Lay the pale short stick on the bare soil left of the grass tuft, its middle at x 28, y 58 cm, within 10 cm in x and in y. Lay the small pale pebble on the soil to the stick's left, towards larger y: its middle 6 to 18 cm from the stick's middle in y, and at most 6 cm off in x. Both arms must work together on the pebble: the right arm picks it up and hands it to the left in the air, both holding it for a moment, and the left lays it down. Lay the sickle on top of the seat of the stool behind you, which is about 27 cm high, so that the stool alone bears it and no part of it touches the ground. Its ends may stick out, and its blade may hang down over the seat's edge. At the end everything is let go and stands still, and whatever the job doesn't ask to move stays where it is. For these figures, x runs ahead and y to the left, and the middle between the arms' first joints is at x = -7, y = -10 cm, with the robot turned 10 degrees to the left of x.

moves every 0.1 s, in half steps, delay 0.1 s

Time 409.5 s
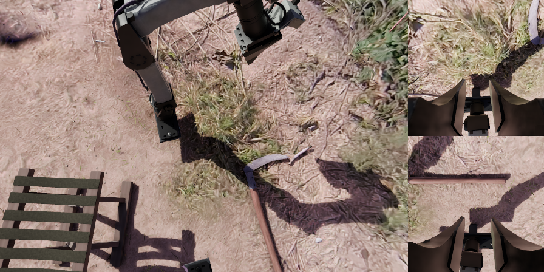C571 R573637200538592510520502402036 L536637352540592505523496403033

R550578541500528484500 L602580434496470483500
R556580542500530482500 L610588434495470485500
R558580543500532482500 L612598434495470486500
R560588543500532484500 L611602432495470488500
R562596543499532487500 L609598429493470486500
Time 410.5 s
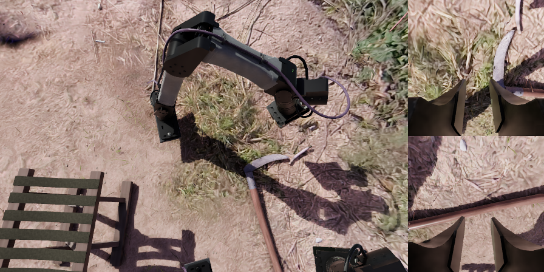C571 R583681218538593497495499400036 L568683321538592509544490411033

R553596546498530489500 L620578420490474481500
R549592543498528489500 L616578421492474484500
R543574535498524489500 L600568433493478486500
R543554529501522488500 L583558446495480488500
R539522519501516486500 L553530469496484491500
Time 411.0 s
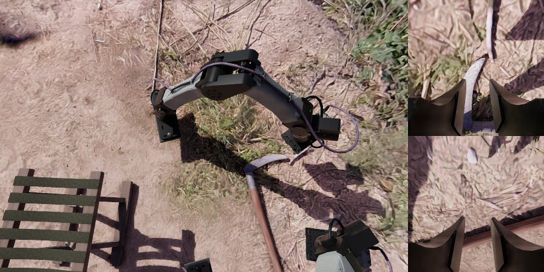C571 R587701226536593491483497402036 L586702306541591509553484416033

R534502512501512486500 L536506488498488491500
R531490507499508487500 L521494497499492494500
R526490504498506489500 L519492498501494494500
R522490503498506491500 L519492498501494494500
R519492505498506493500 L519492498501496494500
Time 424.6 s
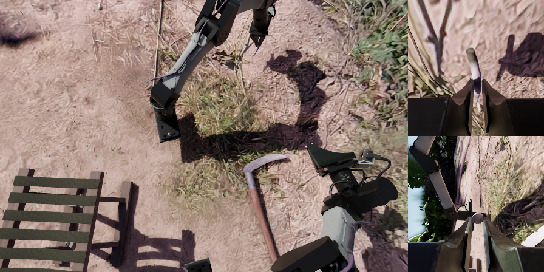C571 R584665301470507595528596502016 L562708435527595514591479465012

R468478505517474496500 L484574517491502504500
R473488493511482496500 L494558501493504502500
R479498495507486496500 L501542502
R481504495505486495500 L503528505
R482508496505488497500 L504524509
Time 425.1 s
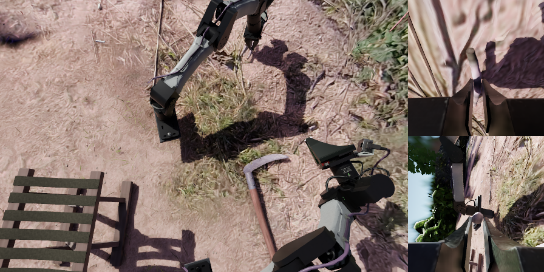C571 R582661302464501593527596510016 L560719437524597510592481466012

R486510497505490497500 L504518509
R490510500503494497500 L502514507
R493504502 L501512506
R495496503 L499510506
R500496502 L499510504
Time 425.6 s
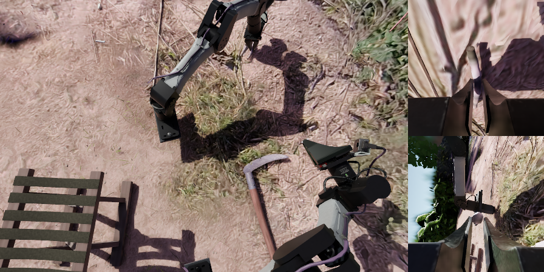C571 R580662302459499591527595513016 L560720438524596510592481465012

R502496500 L499510504
R502496500 L499510504
R502496500 L497508503
L497506503
L498506501
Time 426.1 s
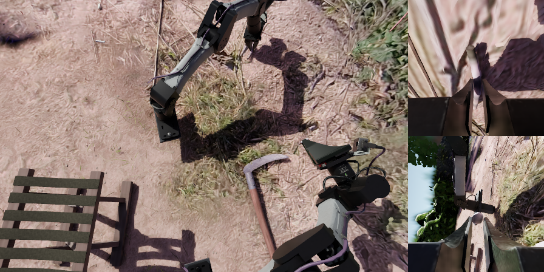C571 R579662302459499591528595513016 L560721438525596510591480465012

L498506501
R502496500 L498506501
L498506501
L498506501
L498506500
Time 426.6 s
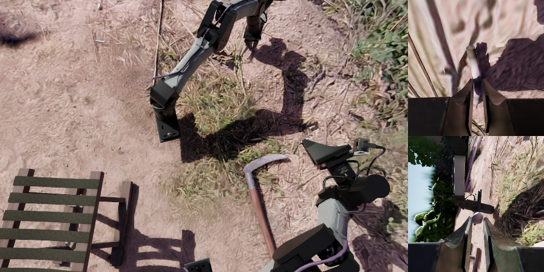C571 R580662302459499591529595513016 L560721438526596510591479465012

L498506500
L498506500
L498506500
L498500500500498502528
L498494500500500502528
L493480496501500504519
L484470490502498507500
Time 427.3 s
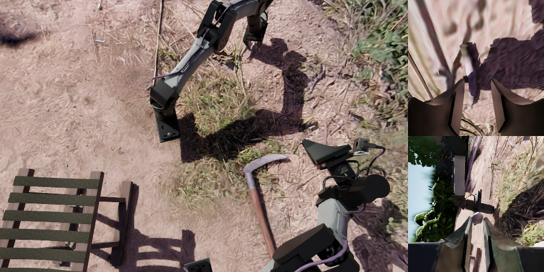C571 R580663302459500591528595513016 L562720438529595509590476465039

L483450484502500507500
L484430480502500507500
L490400473503504503500
L498372467505506497500
L508344442513520480500
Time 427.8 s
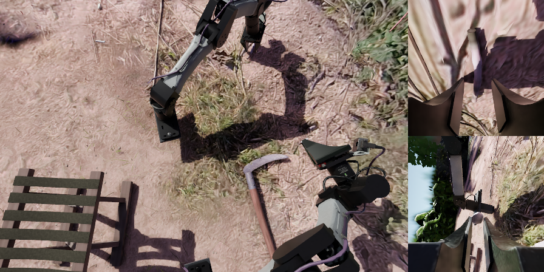C571 R580663302459500591528595513016 L557719433525597506591479465040

L520326425520534466500
L536334400527554447500
L564348396534568428500
L570368389534576420500
L570376387535580416500
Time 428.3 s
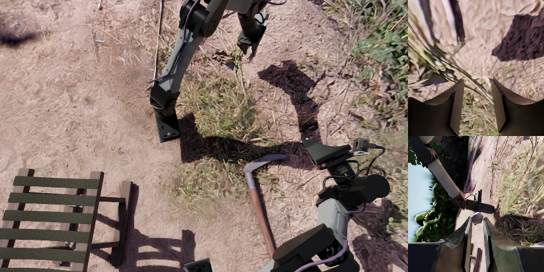C571 R580663302459500591528595513016 L553701411544590502573465441040

L571374385535582414500
L570366381535584412500
L571360373536586408500
L565360363536586408500
L558364353534584407500
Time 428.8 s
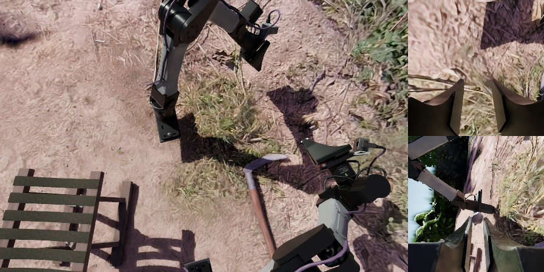C571 R579662302459500591528595513016 L558691386574565483521454414040

L551366346534584409500
L548368341532584407500
L543370338532584407500
L538372334531582407500
L530374330531582407500
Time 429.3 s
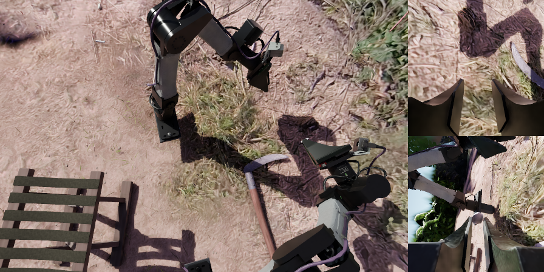C571 R579662302459500591528595513016 L564680355580534451460470414040

L529376328529580406500
L527378326529578406500
L537394330525572411500
L541418335521566419500
L547438365516552434500
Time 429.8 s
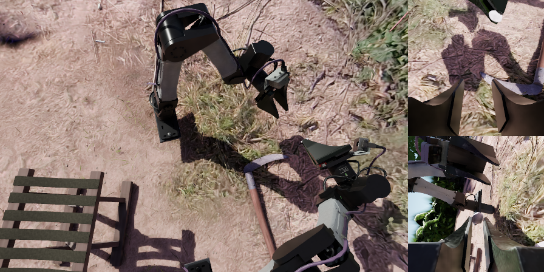C571 R579662302459500591528595513016 L569669320558510419419508442040

L550434395512538441500
L537434439507522454500
L524440467504514468500
L514450483501508478500
L511454486502508482500
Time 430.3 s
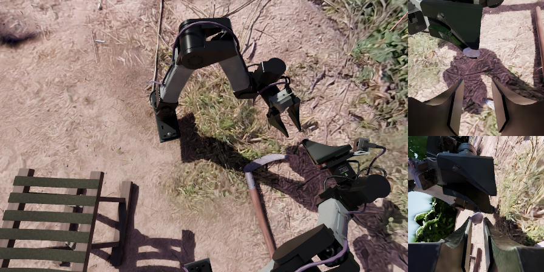C571 R579662302459500591528595513016 L574666309548503412415525454040

L511458486502508484500
L510460486501508486500
L507466487500506490500
L500478490499504494500
L499484496
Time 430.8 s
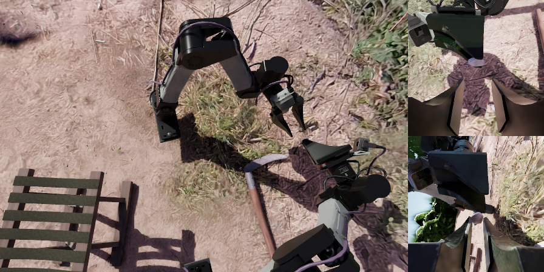C571 R579662302459500591528595513016 L576663307546502411415530457040

L500486498
L502488500
L502490500
L500490500
L500492500
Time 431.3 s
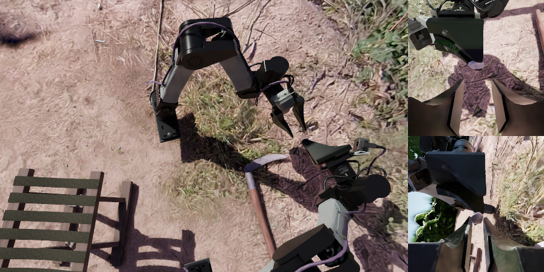C571 R579662302459500591528595513016 L576662307545501411415531457040

L500492500
L500494500
L500496500
hold
hold
hold
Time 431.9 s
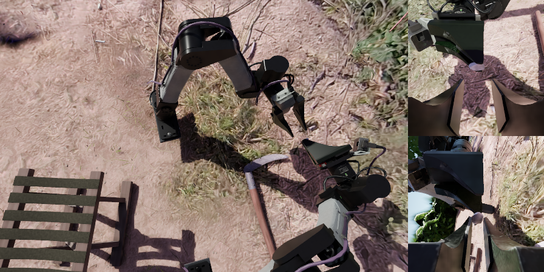C571 R579662302459500591528595513016 L576661307545501411415531457040

L504500493
L508500485
L514500475
L520502470
L523508475
L523516481501494504500
L518524492500492508500
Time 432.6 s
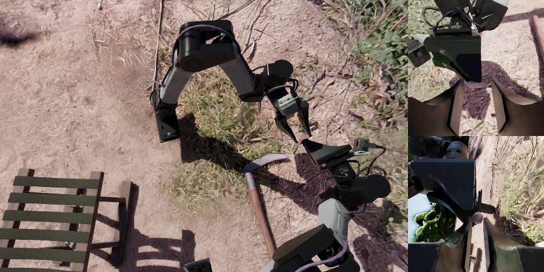C571 R579662302459500591528595513016 L577658300542499409415535461040

L514528501500492510500
L511534507502492511500
L511534507502494511500
L509534506502494511500
L509534506502494511500
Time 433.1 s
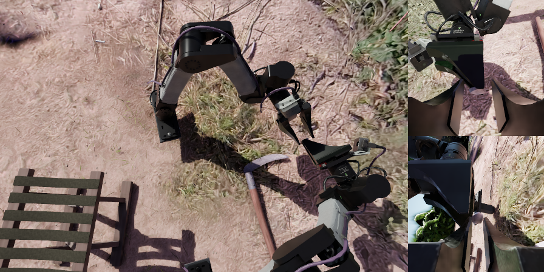C571 R579662302459500591528595513016 L578657299543499410416536460040

L509532506502494511500
L505528503500496508500
L503522503501498506500
L501510502
hold
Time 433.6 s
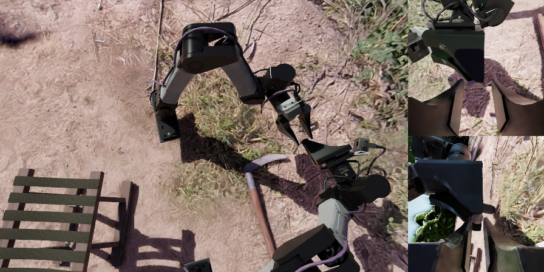C571 R579662302459500591528595513016 L579661300545501411415531457040

hold
L500498500500500498495
L500498500500500498495
L500498500500500498493
L500498500500500498493
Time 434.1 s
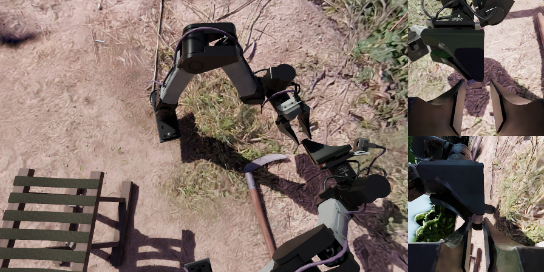C571 R579662302459500591528595513016 L579661300545501411415531458034

L500498500500500500493
L500498500500500500493
L500498500500500500493
L498498500500500500493
L498498500500502500493
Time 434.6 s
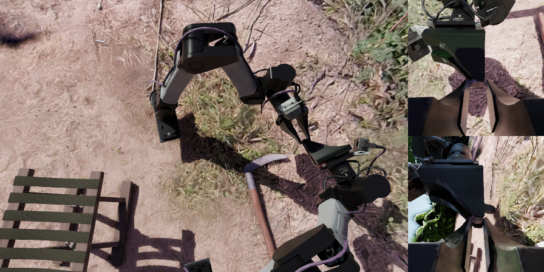C571 R579662302459500591528595513016 L579661300545501411415532457024

L498498500500502500495
L498498500500502500495
L498498500500502500506
hold
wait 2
R500502500500500500539
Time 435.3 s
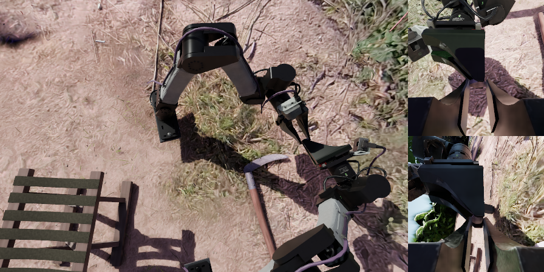C571 R579662302459500591528595513016 L579661300545501411415532457024

R500500500500500500539
R500502500500500500524
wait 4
R508500483 L489498522500494498500
R516500469500502498500 L477498546500488498500
R518506443498506491500 L468504591498470508500
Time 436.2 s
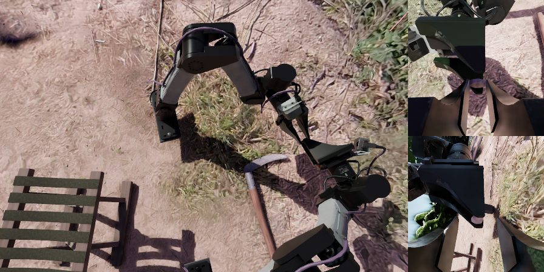C571 R579663301459500591527595512054 L578662301546502411415530457024

R523506419496512483500 L465502629499454514500
R509508410488518464500 L478502653499438522500
R492516414479522450500 L489512660498428534500
R471536425470524444500 L493530659497420547500
R464560428463526442500 L491548658495416556500
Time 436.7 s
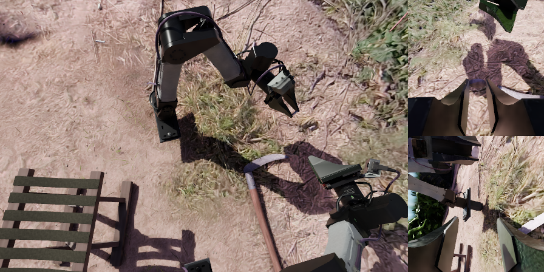C571 R581661285473513595547588502054 L575661330573509433432521429024

R463580430456522444500 L485558659492414560500
R468584427452518443500 L482564662491412562500
R472574428450508441500 L480560670489410561500
R474564428446502440500 L482548677490410557500
R475558430444492443500 L478542680492412552500
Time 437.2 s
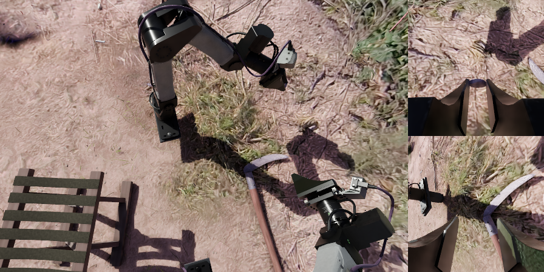C571 R573671272493543590572564475054 L574670361590536476473502404024

R471556431441486447500 L472546678490414549500
R467558432439478453500 L466562677488418549500
R466558428436476456500 L461578674484422548500
R468556429436472460500 L453582670483428543500
R468552427433470461500 L450578665484430539500
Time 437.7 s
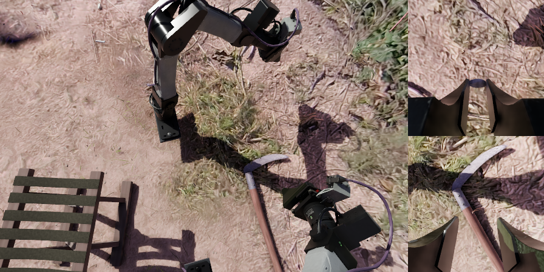C571 R568678263502570571591529470054 L571676395580558515520498402024

R469550425433468463500 L451572663486436534500
R472550421432466465500 L452570659487438530500
R470552417434464468500 L448572656485442527500
R471554413434464468500 L445576653484444525500
R472556409433462470500 L443578651484446523500
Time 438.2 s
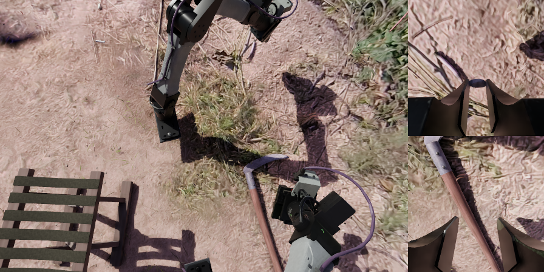C571 R562686252507590543599499485054 L565686428561571536553497415024

R475556406433460472500 L442580647484446523500
R479556407438460475500 L446586641484448523500
R483558409442460478500 L447594635483450521500
R488550421450466484500 L456612605483458519500
R494540437460470486500 L463630576484468517500
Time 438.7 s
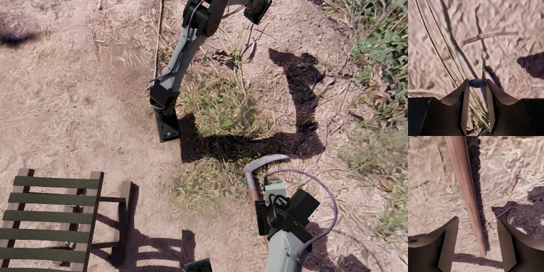C571 R555697238512598513598486512054 L560698460544577547574499433024

R505524460474478490500 L473626537486478515500
R508518475481486493500 L482612516489484512500
R507510487487490495500 L486584507492488508500
R505510489488494497500 L491560512497490505500
R502512490490494500500 L493546513499490504500
